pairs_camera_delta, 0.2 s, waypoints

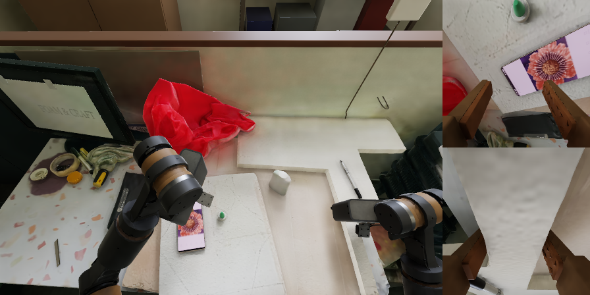R 364 193 606, 4 36 93, -100 -3 5, 36. L -69 134 540, 9 45 89, -34 85 -40, 42. Base. Camera 646, -3 -61 -79

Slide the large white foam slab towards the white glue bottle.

R: position x=-2 y=+1 z=+0 rotation rx=-0.2 ry=+0.0 rz=+0.1 grip=-6 | L: position x=+0 y=+0 z=+0 grip=+1 | base forward=+0 left=+0 turn_left=+0.0
